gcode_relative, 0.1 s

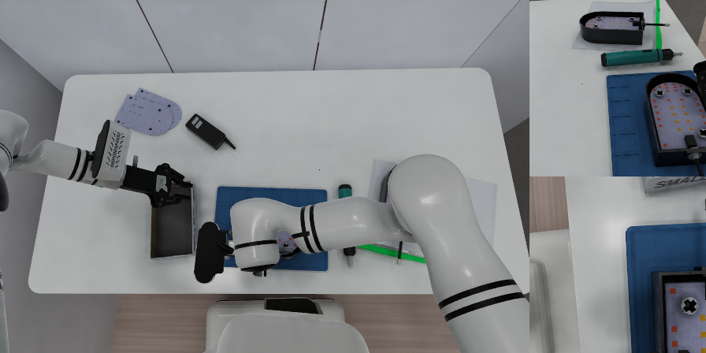R 207 29 71, 0 0 -100, 100 -4 0, 18. L 332 196 144, -3 -71 -71, -100 4 0, 21. Camera 157 -2 852, 28 4 -96, 2 -100 -3

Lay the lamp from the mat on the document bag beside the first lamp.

T1 G91 G1 X0.0 Y-0.1 Z-2.1 A0.0 B0.0 C0.0 S16.0
T2 G91 G1 X0.0 Y0.0 Z0.0 A0.0 B0.0 C0.0 S21.2
